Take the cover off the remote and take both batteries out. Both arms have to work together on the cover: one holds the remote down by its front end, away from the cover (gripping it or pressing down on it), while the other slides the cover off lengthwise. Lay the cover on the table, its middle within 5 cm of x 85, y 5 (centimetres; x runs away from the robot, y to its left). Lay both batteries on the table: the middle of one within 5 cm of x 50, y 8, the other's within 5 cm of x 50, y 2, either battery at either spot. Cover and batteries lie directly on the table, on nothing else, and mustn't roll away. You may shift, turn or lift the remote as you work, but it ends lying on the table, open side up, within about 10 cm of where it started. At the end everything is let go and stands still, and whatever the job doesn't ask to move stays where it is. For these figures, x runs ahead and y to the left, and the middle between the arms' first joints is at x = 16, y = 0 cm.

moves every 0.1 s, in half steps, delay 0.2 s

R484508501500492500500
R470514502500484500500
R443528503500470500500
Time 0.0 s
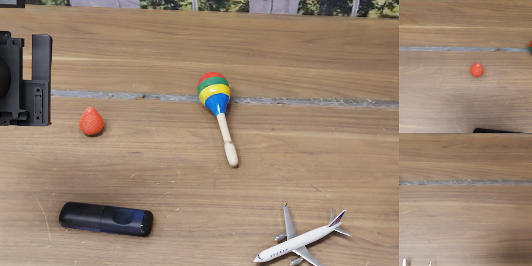C547 R570624365505570571600499494073 L443623375504570572600499495075

R423544503500460500500
R430550497496462501500
R428556498496460501500
R425554500498456500500
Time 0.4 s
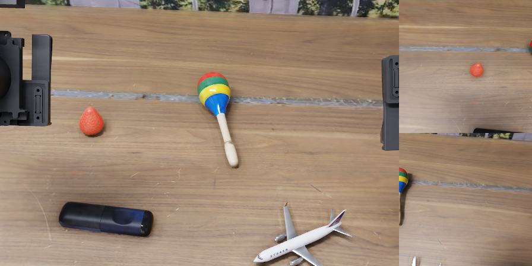C547 R562626366496568573600499506073 L443623375504570572600499495075

R433552499496460501500
R426556498496458501500
R423560501496456501500
R431564499494460499500
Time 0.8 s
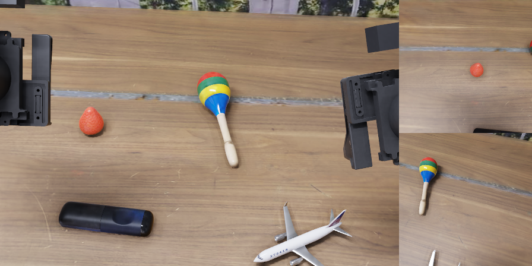C547 R552630367483567572597499524073 L443623375504570572600499495075

R427570500492458500500
R424574498492456500500
R432570497492460500500
R426572496492458500500
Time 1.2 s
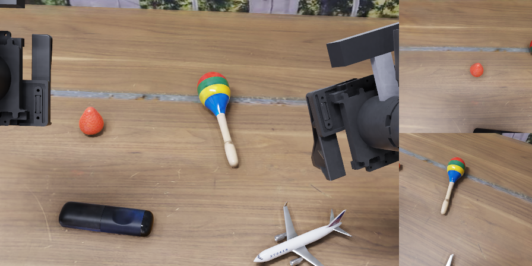C547 R542633368469566569591499542073 L443623375504570572600499495075

R424574496492456500500
R432570495491460498500
R429574491491458498500
R425574490493454497500
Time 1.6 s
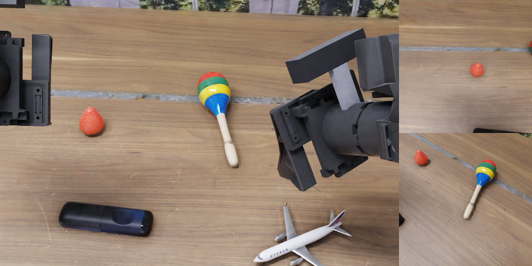C547 R531639369456566561581500559073 L443623375504570572600499495075

R435568490494460499500
R429570489494458499500
R425566492496454499500
R433560492496460499500
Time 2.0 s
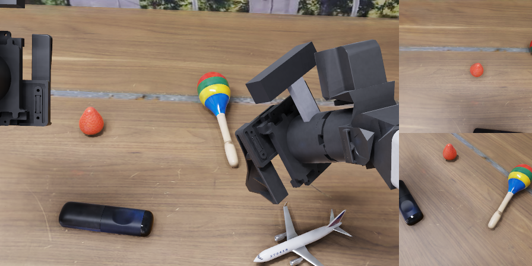C547 R520645369445566551568500573073 L443623375504570572600499495075

R427558494496456499500
R423548501500454500500
R429538503500460502500
R429544500500458502500
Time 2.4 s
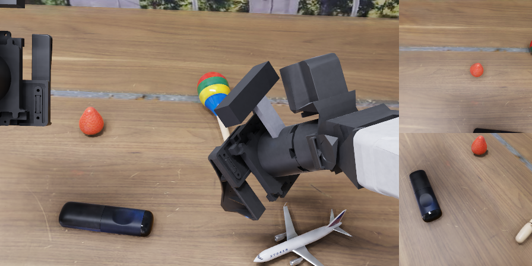C547 R511653368437568538553501585073 L443623375504570572600499495075

R434546494498460502500
R434548496498460500500
R452540493498470500500
R460538491498474500500
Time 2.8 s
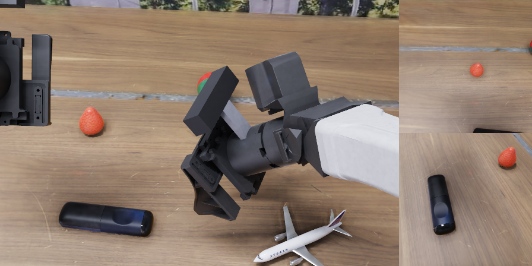C547 R500656370430566527537500593073 L443623375504570572600499495075

R468536490496476499500
R466538492496478499500
R469540488494478499500
R476542482491482498500
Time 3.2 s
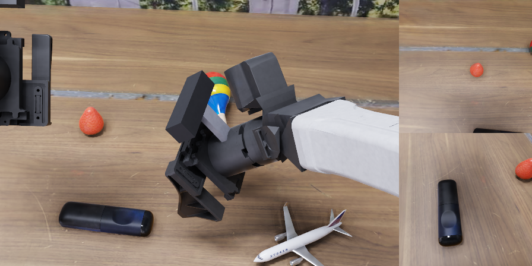C547 R494658371427565521526499597073 L443623375504570572600499495075

R479542484491482498500
R480540483491484496500
R480540481491484496500
R484542479489486496500
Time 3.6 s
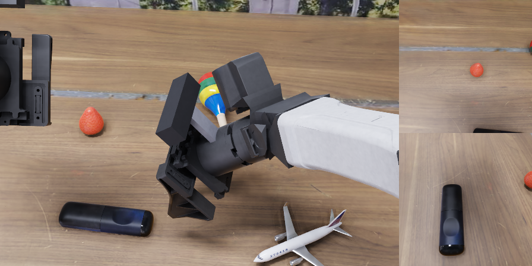C547 R490660371425564517519497598073 L443623375504570572600499495075

R490542478487488494500
R495542476487490494500
R500540478487492494500
R501538475487494494500
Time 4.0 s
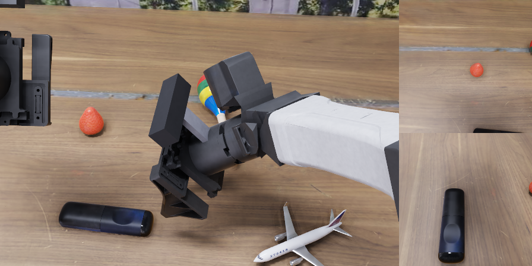C547 R488660372424563514515496599073 L443623375504570572600499495075

R501538475486494492500
R501538475486494492500
R502536477487496494500
R503524483491498496500
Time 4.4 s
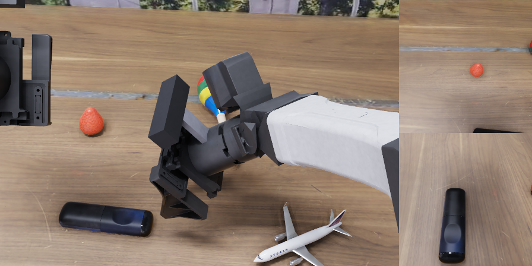C547 R488661371424564513514497599073 L443623375504570572600499495075

R502510491
R501502496
hold
hold
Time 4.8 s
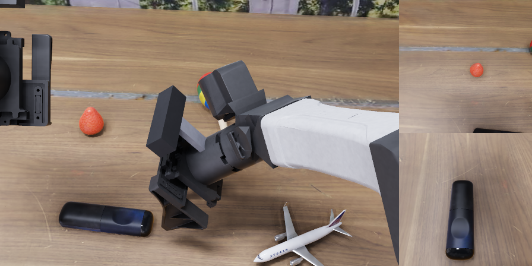C547 R488665369425566509512501599073 L443623375504570572600499495075

hold
R477506498 L502508491500508500485
R455508499500502500500 L502516481500516500485
R435512500500506500500 L505524473500524500500
R427508510502510502500 L508538466498530500505
R446506527507514503500 L512548465496534499500
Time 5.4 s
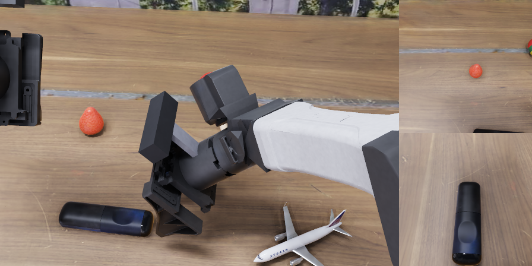C547 R484666366426567505510503599073 L443622374506568573600500492057

R468506537509514504500 L514550467496536499500
R488510541509514504500 L514546467496536499500
R493514538509512502500 L516542466498536498500
R496516533509512502500 L516542466498536498500
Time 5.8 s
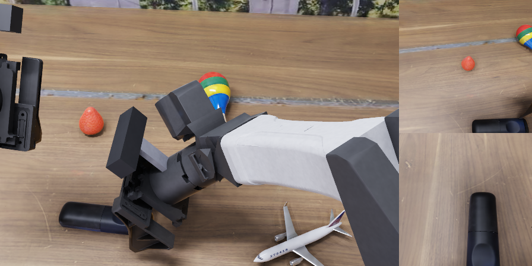C547 R476670364426567503509505599073 L443626369515568572598500480059

R498518531509510502500 L516544464498536498500
R501518528507510503493 L516546464498538498500
R505522524506510501493 L517546464498538498500
R505524517504510499486 L518546466498538498500
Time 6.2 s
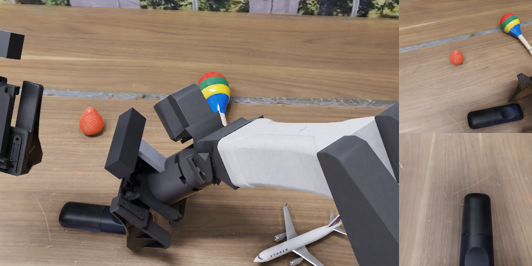C547 R475671366425566506510503599071 L444630365525568569594500466059

R507524515502510500492 L519548464498536498500
R507520517502510500460 L519550464495536497500
R507516517502510500460 L521550461495536497500
R507514515502508500460 L521550463495536497500
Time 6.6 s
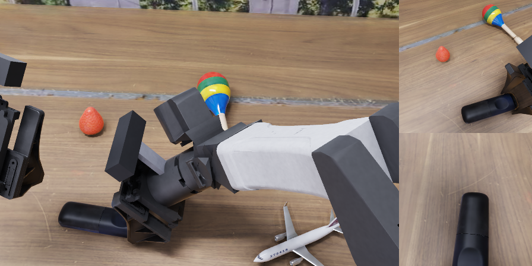C547 R475673366425566506510502599046 L445634361535567565588501452059

R507512515502508500461 L523554459493536497500
R507514515502508498461 L525556459493536497500
R507514515502508498461 L525556459491536496500
R509496513502508498490 L527558458491536496500
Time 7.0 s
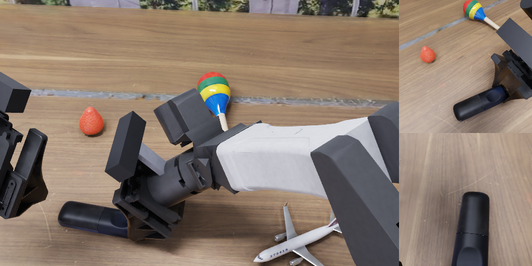C547 R475673366425566507511502599039 L447638359544566561580502440059

R512480510502506498490 L526560456489536496500
R520476496502496498490 L528566456487534494500
R526470485502486498490 L528568456485534495500
R535472471502474498490 L529570458483534495500
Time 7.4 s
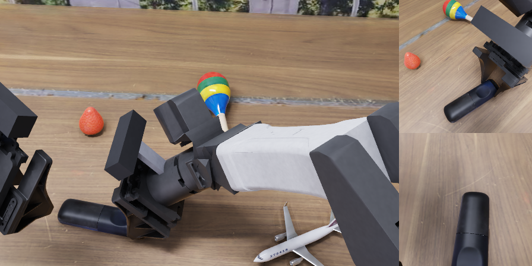C547 R474673367425565508512502599039 L449641357552564556569506428059

R543472457502464498490 L529570458483534495500
R544472445500458498490 L531570459483534495500
R542472435500454498490 L532570457482534493500
R540472431498454498490 L533568459482534493500
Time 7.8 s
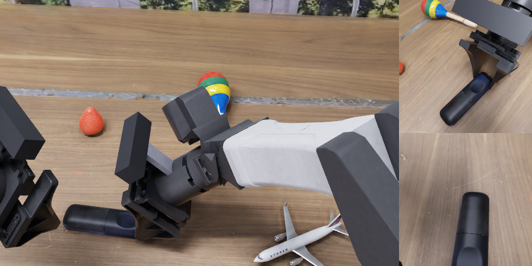C547 R478673366424566502503501600039 L451646356559565548558507419059

R536472432496456499490 L537566460482534493500
R529476448496468501490 L539564462485536495500
R521480461496480501490 L541564461485536495500
R515488473498488500490 L540562464485536495500
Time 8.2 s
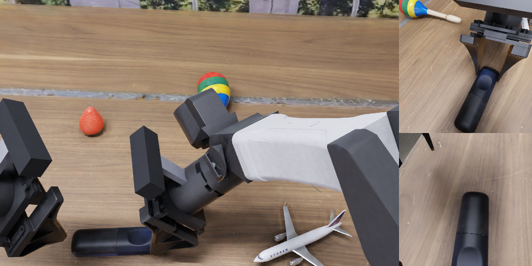C547 R482673359426566487484501599039 L454652355565565539547507412059

R512492477498492498490 L536558465485532495500
R512494479496494499490 L530548466485526495500
R512498479496496499490 L526540468487520494500
R512500479495496497490 L526538468487516494500
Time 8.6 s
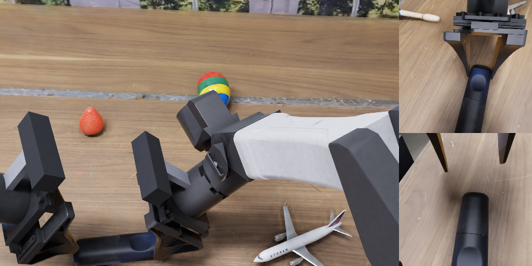C547 R483673358426565484479500598039 L457658355569566528533506406059

R512504479495496497490 L527538470487512494500
R512506479495496497490 L525540471487512494500
R512508479495496497490 L523542473487510494500
R512512479495496497490 L522542477489510494500
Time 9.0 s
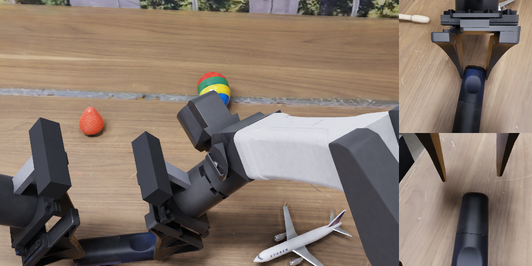C547 R483673358426565484478500598039 L459660354571566524528505404059

R512512479495496497490 L520536478489508496500
R512512479495496497490 L516530479491508496500
R512510479495496495490 L514526477491506496500
R514512479497496494490 L512526477489504496500
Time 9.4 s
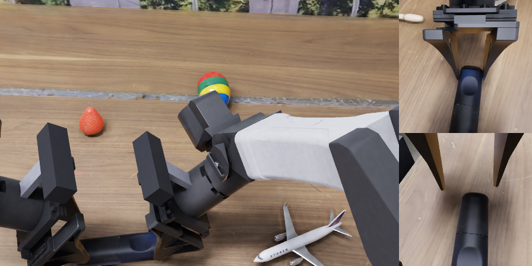C547 R483673358425564484478500598039 L461662354572566522525504403059

R515510481497498494490 L512528475489504496500
R515510481497498494490 L512528475489504496500
R515512483497498494490 L512524477489504496500
R515512483495498493490 L508512486493504497500
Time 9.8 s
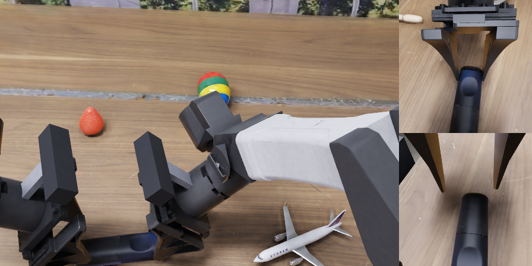C547 R483673358425564483478499598039 L461663353572566521525503403059

R515512483495498493490 L503502495
R515512483495498493490
R515510483495498493490
R515510483495498493490
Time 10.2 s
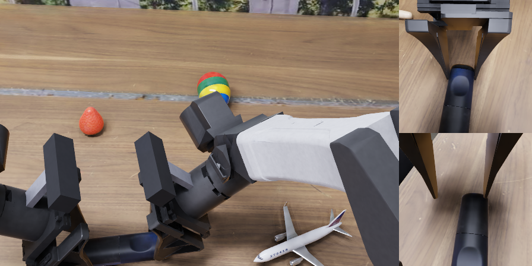C547 R483673358424563483478499598039 L463665351573566517523500403059

R515512483495498493490
R510508490497500494490 L499502504498502500493
R505506495497500496490 L500502510498506500493
R502504500498500498490 L501500516500508500500
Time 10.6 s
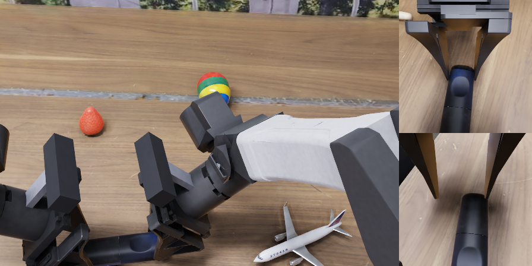C547 R483673358424563483477498597039 L463665351574565517522500403056

R500504500500502500490 L499490518502508500500
L501484524504508499500
L501484524504510499500
L500488522502510500500
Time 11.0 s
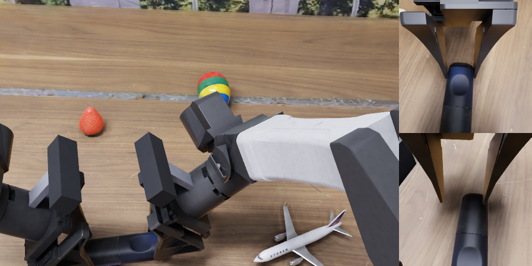C547 R483673358424563483477498597039 L463667352574566513519499402052

L499488518500508500500
L498488513
L499488506
L499488504
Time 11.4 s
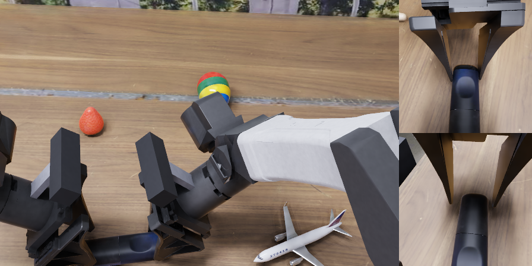C547 R483673358424563483477498597039 L463667355575565510515499401052

L499488504
L499488506
L499488506
L499492504
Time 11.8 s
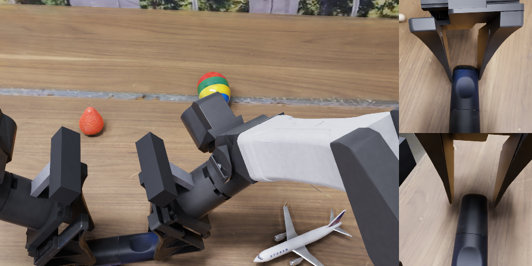C547 R483673358424562483477498597039 L463667355575565510514499401052

hold
hold
hold
hold
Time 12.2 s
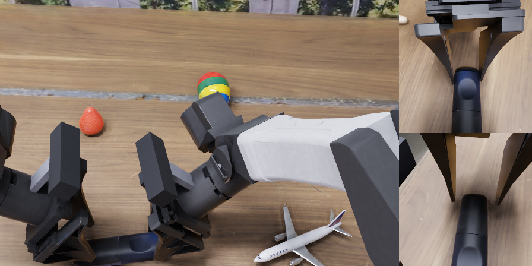C547 R483673358424562483477498597039 L463666355575565509514499401052

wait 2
L504504501502500500485
L510510500502498500485
L515516501502498500495
L516522501502500500506
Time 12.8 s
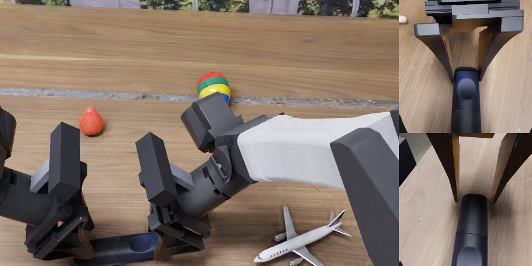C547 R482673358424562483477498597039 L463666355575565509514499401036

L512524500
L507526497
L507530497
L505532493
